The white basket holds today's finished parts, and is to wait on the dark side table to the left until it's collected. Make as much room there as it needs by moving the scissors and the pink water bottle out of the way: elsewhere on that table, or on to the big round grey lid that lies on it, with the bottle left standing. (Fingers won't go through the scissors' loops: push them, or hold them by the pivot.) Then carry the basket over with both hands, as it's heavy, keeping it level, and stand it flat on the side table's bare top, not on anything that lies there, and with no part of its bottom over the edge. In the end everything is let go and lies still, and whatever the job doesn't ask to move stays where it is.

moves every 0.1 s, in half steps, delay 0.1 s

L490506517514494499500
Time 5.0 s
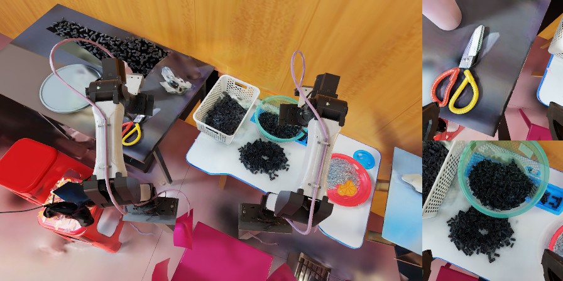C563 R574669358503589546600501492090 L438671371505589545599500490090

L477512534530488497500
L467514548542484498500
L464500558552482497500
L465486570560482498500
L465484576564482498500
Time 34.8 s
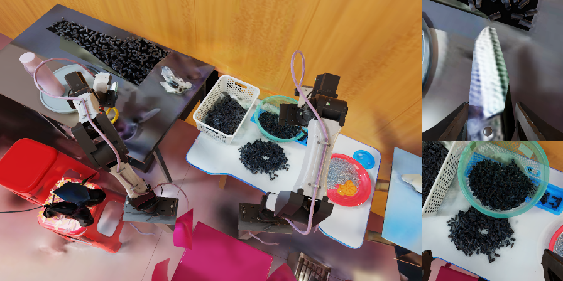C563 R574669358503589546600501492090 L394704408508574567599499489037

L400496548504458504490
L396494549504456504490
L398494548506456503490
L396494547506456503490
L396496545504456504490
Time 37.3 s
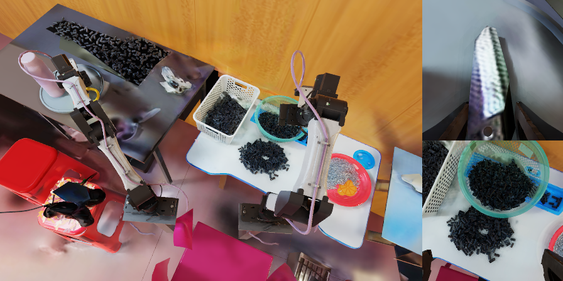C563 R574669358503589546600501492090 L348716435467575558586500550037

L481516496500492502490
L481516496500492502490
L481516496500492502490
L481516496500492502490
L483516496498494502490
L486516497
L492516497
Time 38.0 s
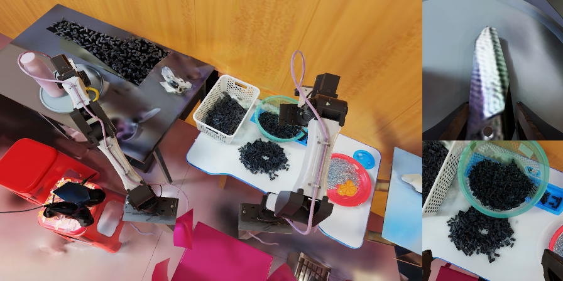C563 R574669358503589546600501492090 L347716434465574558585499552037

L494516499
L494516499
L494516497
L494516499
L494516499
L494516499
L494516499
L494516499
L494516499
L494516497
L494516497
L496516496
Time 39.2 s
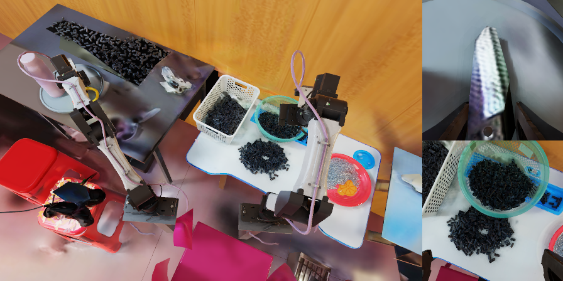C563 R574669358503589546600501492090 L346716435465573558585499553037

L496516496
L496516496
L497516494
L497516494
L497516494
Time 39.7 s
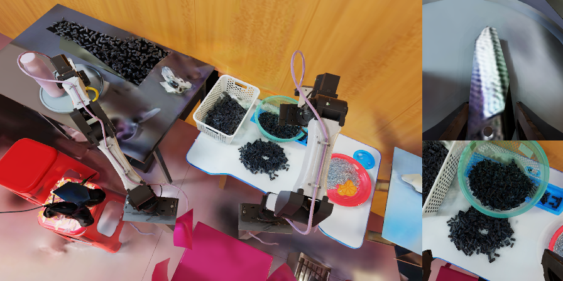C563 R574669358503589546600501492090 L346716435464573558585499553037

L497512492496498500519
L495508490496498498519
L495508490496498498518
L499506492
L505468491504500504500
L509438489513502509500
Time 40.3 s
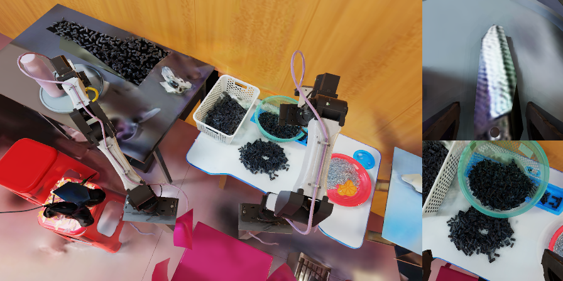C563 R574669358503589546600501492090 L345718434463573557584500554055

L511426487515502511500
L520400484517504512500
L523376488524506516500
L527362491526508517500
L547360491524514516495
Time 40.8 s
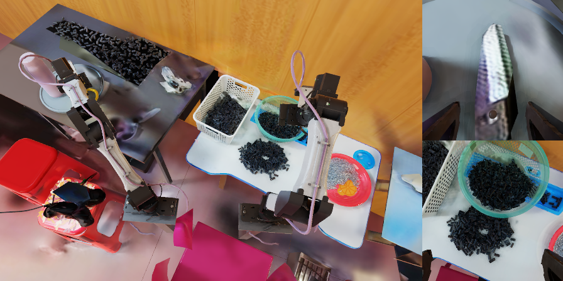C563 R574669358503589546600501492090 L348714430461571559584500555055

L567372491519520512495
L581396488513524507500
L596412490508530503495
L606424491506532501495
L609432489504532500500
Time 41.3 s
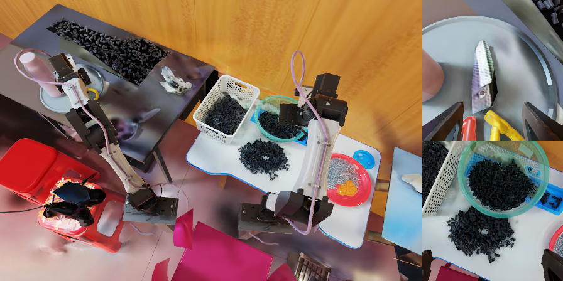C563 R574669358503589546600501492090 L356700426462566565587501549047

L613436485504532500500
L615442482504532500500
L613450481504532498500
L613456483504532498500
L615460484504532498500
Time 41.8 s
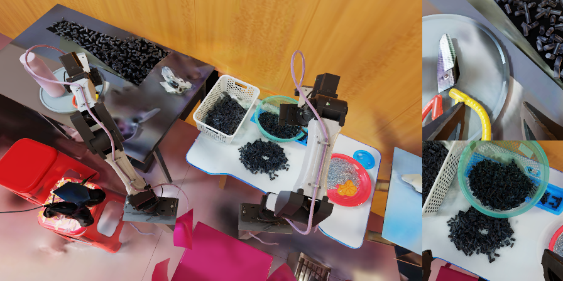C563 R574669358503589546600501492090 L373695424473566570593501536046

L615464482502532500500
L617464484504532500500
L617466484504532500500
L611470483506530499500
R488508503502504500500 L611472485506530499500
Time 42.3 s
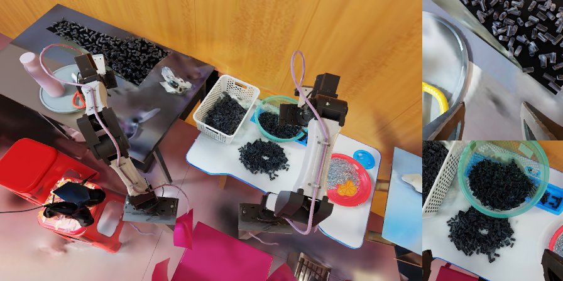C563 R574669358503589546600501492090 L392694422484568571598501521046

R476516504506506499500 L611472485508530499500
R467522507508508499500 L607468487508530499500
R465522508512514499490 L609468487510530499500
R463518514516518498490 L609468487510530497500
R465520516518522498495 L607470485510530495500
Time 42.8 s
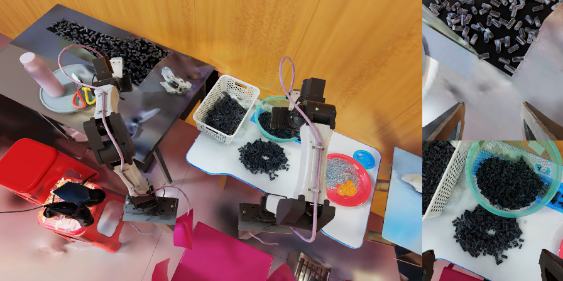C563 R567674358502588547600502492083 L410696420495569572600500507046

R468520519518524498494 L607470485510530495500
R470520521520526498494 L609472485510530495500
R470518523520526498500 L607472483510530495500
R470518523520526498494 L609474483510530495500
R470516523522526498494 L607474483507528493500
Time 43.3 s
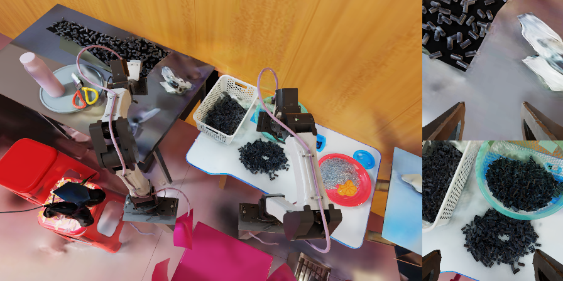C563 R556682360507585552599501484072 L430697418508569572600498491046

R472516521522526498500 L605474481507528493500
R470516521522526500494 L607474481507528493500
R470514521522528500494 L606476477507528491500
R472514521522528500500 L602476478507526491500
R472516521522528500494 L604476477507524489500
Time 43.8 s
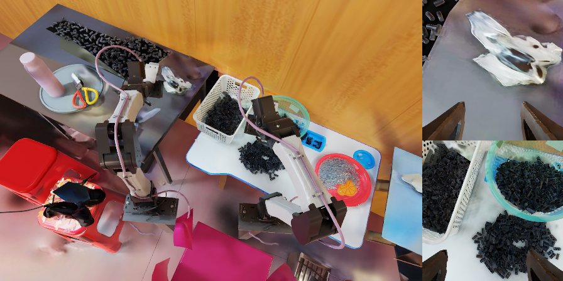C563 R548687361512581557597502477064 L446699417518570569597497478046

R470522523520528498494 L604476477507524489500
R470524523520526498500 L602476478505522489500
R470524523520526498494 L602478478505522489500
R470524521522528498494 L600480476505520489500
R470522521522526498500 L596486476505518489500
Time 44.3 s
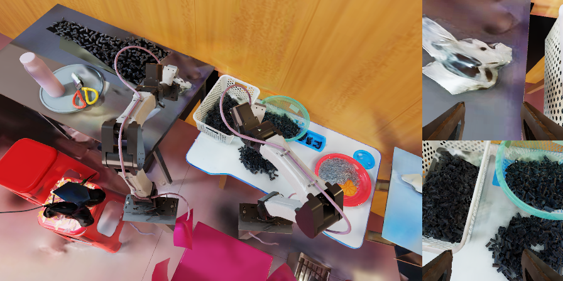C563 R539693363518577562595503469055 L465699415529569566594495465046

R470524519522526498493 L596492476503516490500
R474520519520526500493 L590496479501514492500
R476518517520524500500 L581496482501510492500
R485512514518522498500 L561502486499508494500
R489508511516518498500 L549502487499504494500
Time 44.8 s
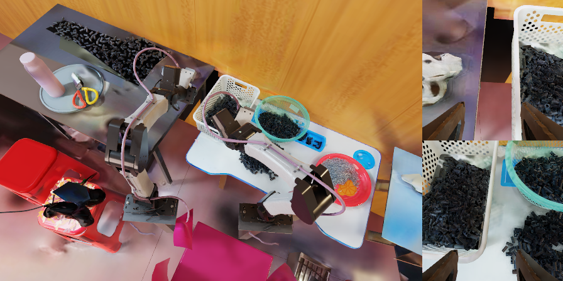C563 R530699366524572565592505461047 L483700412538568563589492455046

R495506511514516497500 L543500488501504494500
R495506509512514497500 L541498488501504494500
R497504506512512497500 L537498488502504496500
R499500506512512497500 L533502489
R499498506510510495500 L527502489500504496500
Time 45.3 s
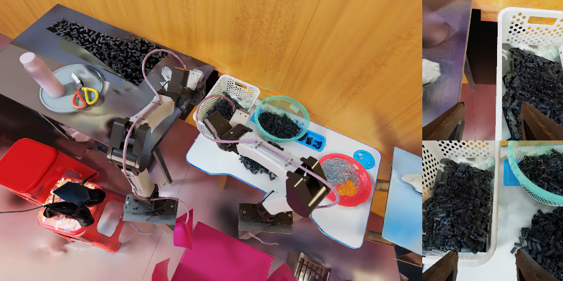C563 R527701367527569567589507456047 L489701412540567563588491454046

R501500506510510495500 L527500489500504496500
R499500506510508495500 L527498487499504494500
R499496508510508495500 L527498487500504496500
R501494508510506495500 L523496488500504496500
R503494506508506495500 L517496490
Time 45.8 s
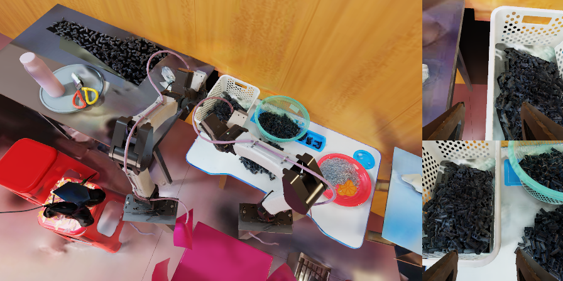C563 R526703367529568567588508454047 L493702411540567562588491453046

R505490506508506497500 L511494491
R505492506508506495500 L511494491
R505490506506504495500 L511494491
R504492504506504495500 L511492491
R504490504506504495500 L511492491
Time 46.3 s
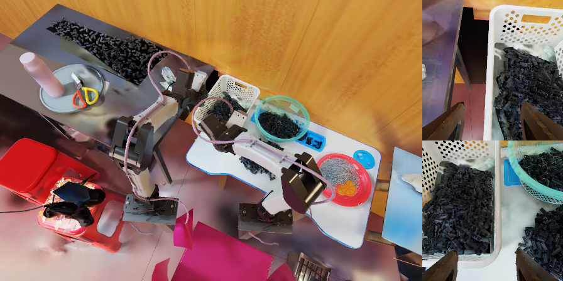C563 R526703367530568567588508453047 L493702411540567562588491453046

R504490504506504495500 L511492491
R504490504506504495500 L511492491
R504490504506504495500 L511492491
R504490504506504495500 L509492491
R504492504506504495500 L507494493
R504494504 L503494494
R502496502 L504494496
R502496502 L504494496
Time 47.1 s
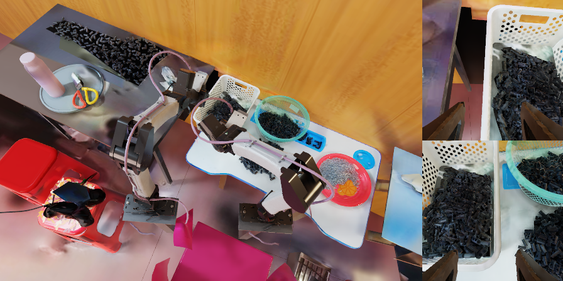C563 R526702368532566568587508452047 L494702411541567562588490453046

L503494494
L503494494
L503494494
L502494496
L502494496
L502494496
L502494496
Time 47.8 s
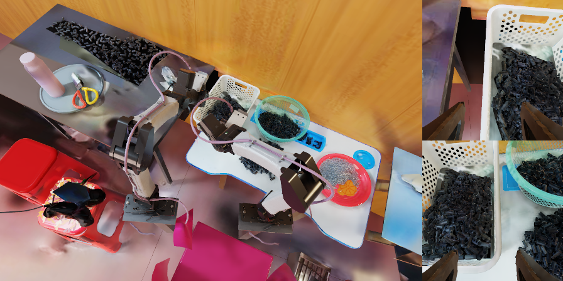C563 R526702368532565569587508451047 L494702411541567562588490453046

L502494496
L502494496
L502494496
L502492496
L502492496
L502490498
L502490498
L502490498
L502490498
R512512523 L514504521
R525524546 L528520541
R533538565 L538534562
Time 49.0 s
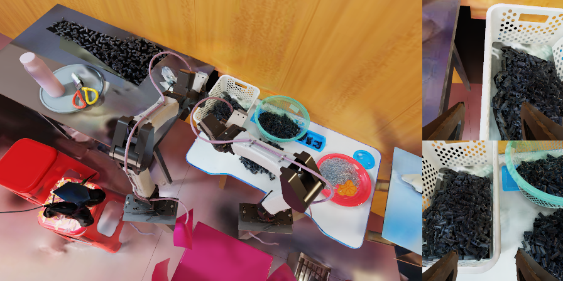C563 R527702369533565569587508451047 L494703411541567562588490453046

R533550569 L546544576
R520550556496492502500 L537534567
R509554551498490504500 L532532561
R504554544501490506500 L526532554
R504558538501490506500 L523536550
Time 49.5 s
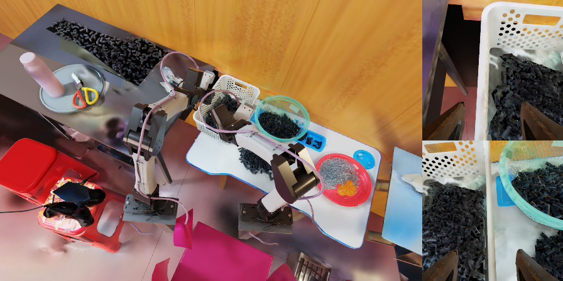C563 R535709381537565567585506448047 L501713421542568560587489452046

R503548530501490506500 L518532540
R496538524501492506500 L514528535
R494534519503492506500 L511520531
R495534515501492506500 L509518529
R499534510501494506500 L509518525
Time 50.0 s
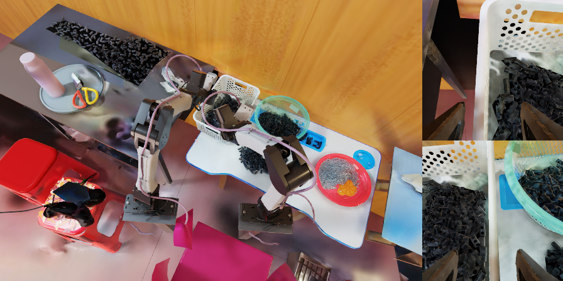C563 R536717386535565568586506449047 L504720426542568560587489452046

R499530508499494506500 L508516523
R497530506501494506500 L508514521
R498530504498494504500 L508514521
R500532504498496504500 L506516521
R498526504498496504500 L504512520
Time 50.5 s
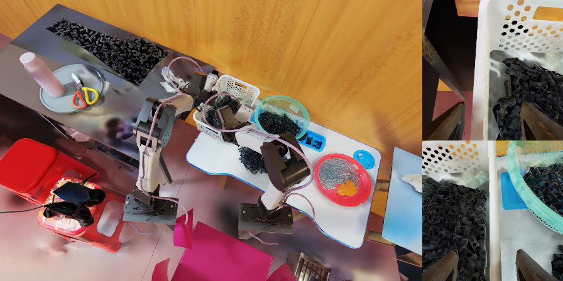C563 R537720387535564568586507450047 L505723427543567561587489451046

R498520500498496504500 L504508518
R498516498498496504500 L504504516
R498516496498494504500 L504502516
R498516496498494504500 L502504516
R498516496498496504500 L502504516
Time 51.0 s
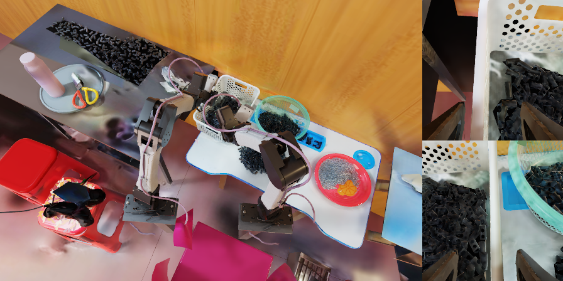C563 R537721388535564568586507450047 L505724427543567561587489451046

R498514496498496504500 L501504514
R498514498498496504500 L501504514
R498514498498496504500 L501504514
R498514498498496504500 L501504514
R498514496498496504500 L501504514
R498514496498496504500 L501506514
R500512496 L501506514
R500510498 L501506512
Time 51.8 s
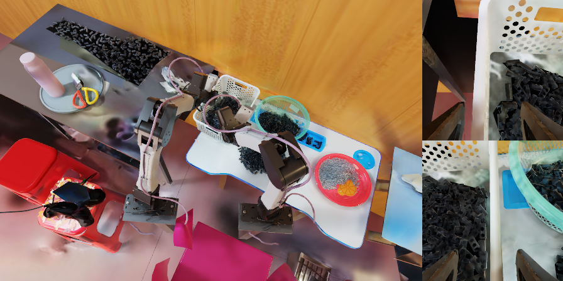C563 R537721388534564568586507450047 L505724428543567561587489451046

R500510498 L501504510
R500510498 L501502508
R498510496 L501504508
R500510496 L501504508
R500508498 L501504508
R498506498 L501504508
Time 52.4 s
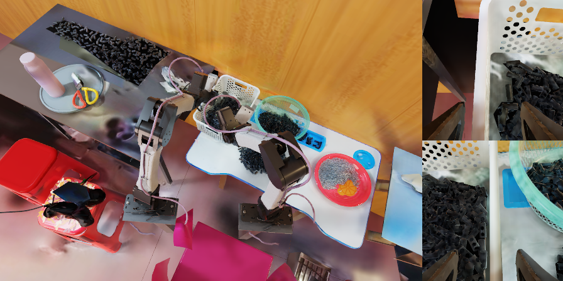C563 R537722387533565568587508451047 L505724428543567561587489451046

R498504498 L501504508
R498504498 L501504508
R498506498 L501504506
R498506498 L500502504
R498504498
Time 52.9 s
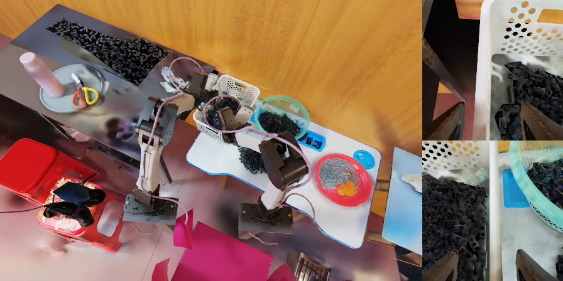C563 R537722387533565568587508451047 L506724429542567562587489452046

R498504498
R498504498
R498504498
R500504498
R500504498498498502460 L498502498498502500460
R500504500498498502460 L500502498498502500460
R500502500500500500474 L500502498498502500474
R496498502 L502502496
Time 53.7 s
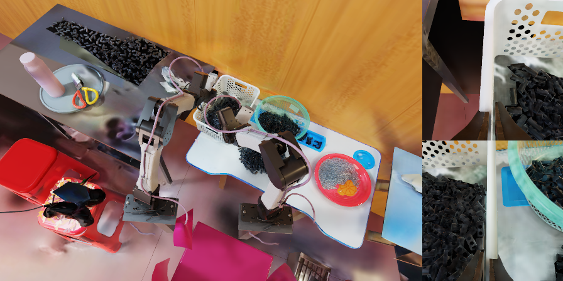C563 R537723387533566568587508450003 L505724430541566563588490453003

R494498501 L504502496
R496498500 L504502496
L504502496
R493458515515502505498 L507462505510502495497
R491416529529506507498 L510422517519504492497
R488374519531506509498 L503386508521504492497
R483332510533506509498 L494352499523504490497
R483338514535506509498 L494354501525502491497
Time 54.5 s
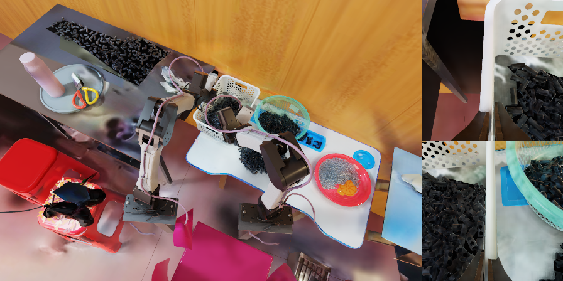C563 R538721386533566567586507450003 L505724429542567561587489452003

R482356524537506510498 L495364509527502493497
R477346514537504510498 L483356496527498493497
R470326497533500513498 L468346477524494496497
R472332501533500513498 L470352479526494495497
R479354510535502512498 L477370490526494495497
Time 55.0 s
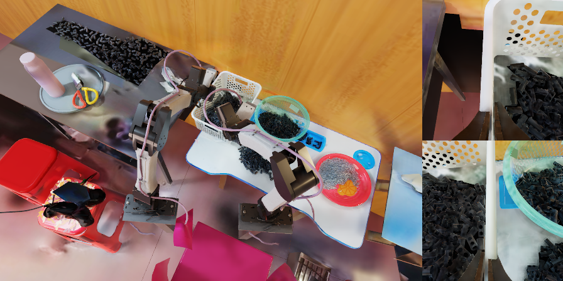C563 R536708382533566568587507451003 L503711425543566562587488453003

R476358504533498513498 L474378483524492496497
R471354489529494513498 L460378466520488496497
R473360493529494513498 L463384468520488496497
R467342489532492515498 L452362461524484496497
R464338486531490513498 L447360455522482496497
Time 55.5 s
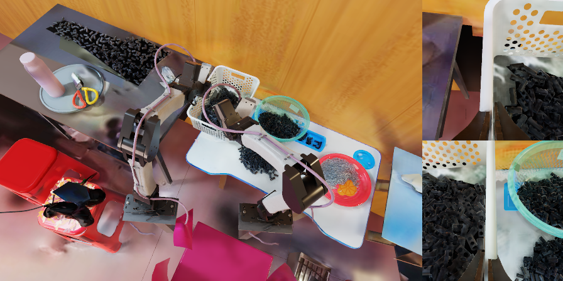C563 R533696378529565571590508456003 L498698419540565565589488457003

R471360491527492513498 L456386464520486496498
R461360490528490515498 L442382462520482496498
R450362487528488515498 L429388457520480496498
R435372491526486515498 L413398457520478496498
R425380496526484517498 L405402459520478498497
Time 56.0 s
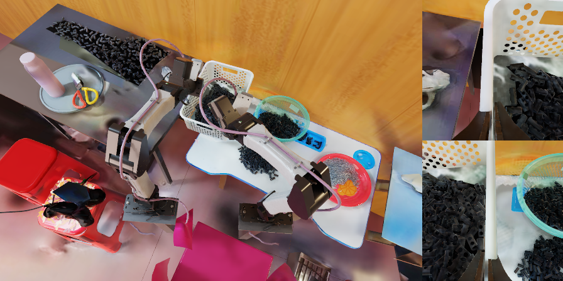C563 R527684373522564573593508465003 L488685411534565569593488466003

R430394503526488517498 L415416470520482498498
R427410511524488518498 L414434481520482498497
R423422516524488518498 L410448485520484498498
R423426518522490518498 L412450489520484500498
R418426520524488518498 L409448491522484500497
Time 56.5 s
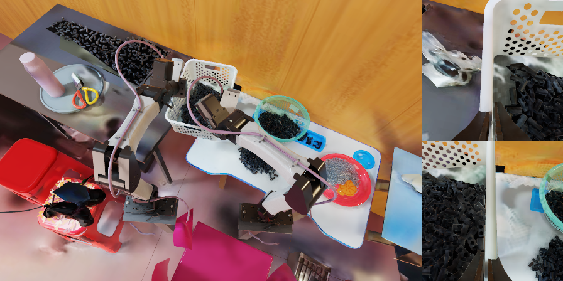C563 R514678372513564575597508476003 L471680404525565572597488477003

R416424523524488518498 L405446492522484502498
R420426520524488518498 L409448491524484502497
R416426523524488518498 L407448491524484502497
R416426521524488518498 L407448491524484504497
R418424522522488518498 L411446495524486504498
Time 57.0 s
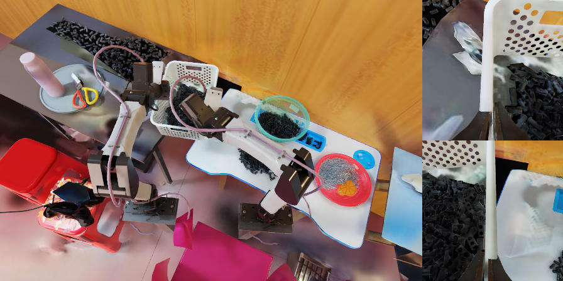C563 R500679374506565576599508486003 L454681402518565574598489486003

R416424523522488520498 L407444493525484506498
R414424521522486518498 L405446492525484506498
R415426519522488518498 L409446491525486506498
R413426519520488518498 L407446491525484506498
R413426519520486518498 L407446491525484508498
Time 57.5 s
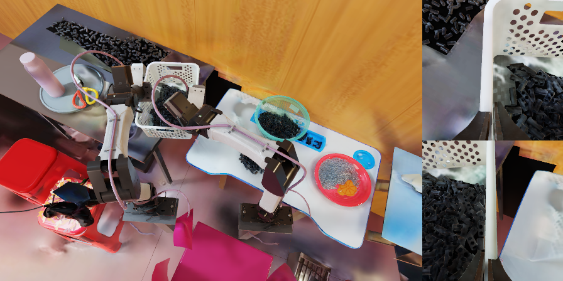C563 R484680376497565576600509497003 L435681399509565575599489497003

R417426518520486518498 L413446493525486508498
R416428521520488518498 L409448495525486510498
R412428523518486518498 L405448498525486510498
R414428525518488518498 L410450503523486510498
R415434531518490518498 L411454513523488512498
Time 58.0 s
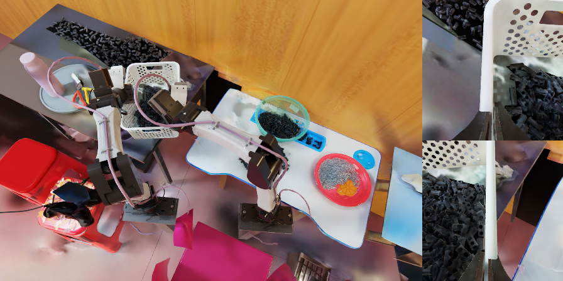C563 R470680379489564576599508507003 L419681396501565576599489508003

R413436537518492518498 L410454521523490514498
R415430539520492520498 L412446527525492514498
R412430541520492522498 L411442531528492515498
R412432543520494522498 L411442533528494517498
R418432542520494520498 L415442535528494517498
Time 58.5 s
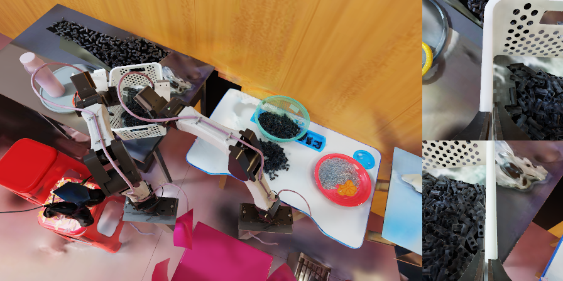C563 R455685384483566573598507516003 L403687397495566575598488517003

R431456535518496520498 L431466531524498518498
R446476526518500520498 L449484529524500518498
R458486520516502518498 L460496526522502516498
R466478518516502517498 L468490521522502514498
R473480511514500515498 L475490515517502512497
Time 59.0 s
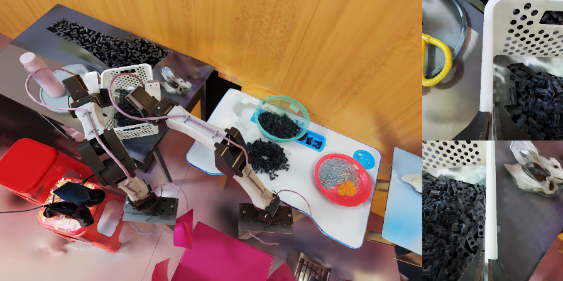C563 R446692389480567572598508520003 L393694399492567574597488521003

R479476506513500513498 L483482508515502511497
R484476504511500511498 L488482503513500509497
R488474501511500507498 L492484501511500507497
R490476501509500505498 L494486501511500505497
R492478499508500503498 L496490498509500505497
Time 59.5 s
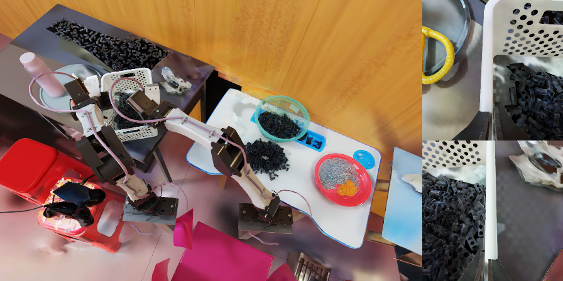C563 R444697389479567571598509520003 L392699400491567574597489521003

R492484497506500501498 L498496496506500503497
R494488497 L497502494504500502497
R493494495504500500498 L499506492
R495498494 L499512490500500500497
R495496494 L499510490
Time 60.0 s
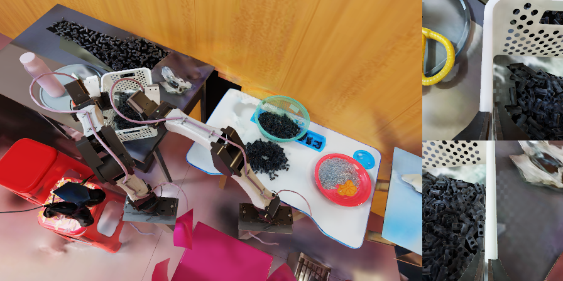C563 R444698389479567572598509520003 L391699400491566574597489521003

R495496494 L501510490
R495496494 L501510490
R495496494 L501510490
R495496494 L501510490
R495496494 L501510490
R497494494 L501510490
R497494494 L501508490
R497494494 L501508490
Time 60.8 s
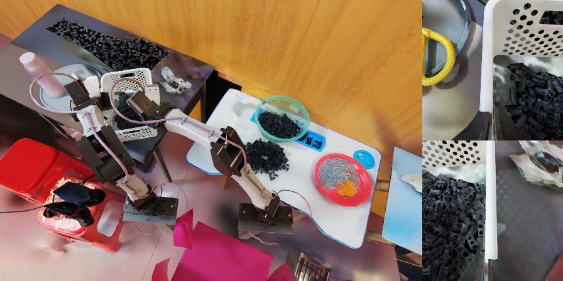C563 R444698389479566572598509520003 L391699400491566575597490521003

R500474498504500504540 L501492494502500500540
R500454502505500508540 L502476498506500501540
R500452502503500510533 L504476498506500501533
R505452508503500510509 L504474500506502501508
R508442495503500510505 L504454500
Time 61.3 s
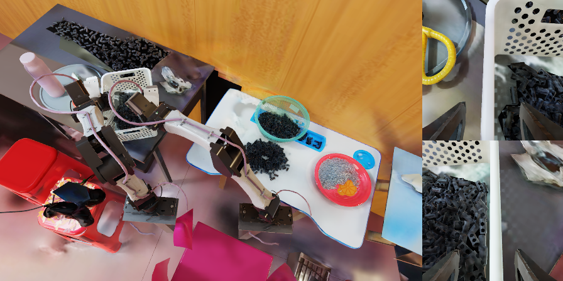C563 R443698388479566572598508521047 L391699400491566575597490521046

R513428485503500508500 L504434500504500502500
R517412470501500508500 L504408496
R522400458501500506500 L503384494
R523396451499502506500 L508384477502500502500
R525394451499502506500 L512396459
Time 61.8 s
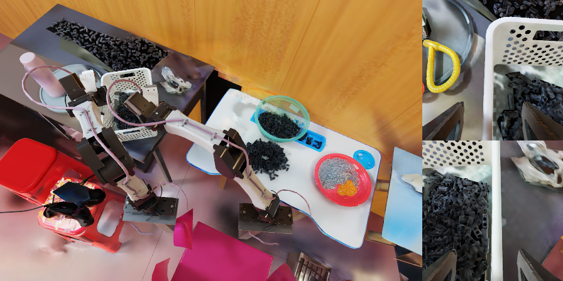C563 R444692384479566572597507522049 L390689400490565576597490521048

R527396453499504506500 L516416436
R533402452498504504500 L520428422494502497500
R530418463496506504500 L521446434494504497500
R529434473496506504500 L521456452496506498500
R526450483496506504500 L521468468498506498500
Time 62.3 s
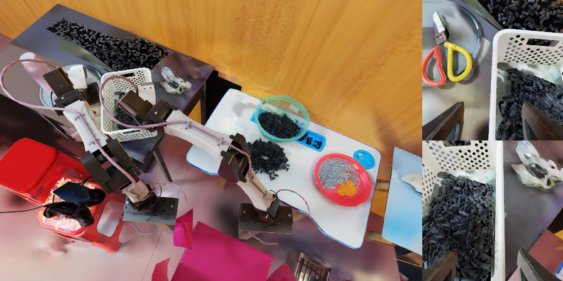C563 R445678375478565572597507523049 L390676390488566574597490524048

R527462487496506504500 L519474474500506498500
R523462486496504504500 L518468476
R519456486499504506500 L516462476504506502500
R517452488499504508500 L516462478504506504500
R515456492499504508500 L515464484504506504500
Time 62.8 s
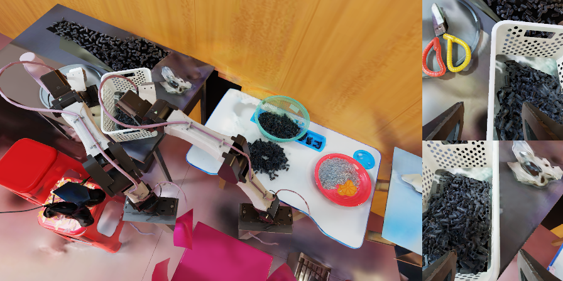C563 R447677373480567572597505522049 L391676387490568573596489524048

R516462494499504508500 L513468491504506504500
R514468497499504508500 L511470493504504504500
R514472497499504508500 L510468495504504504500
R514472499499504508500 L510468495504504504500
R512472499499504508500 L510468495504504504500
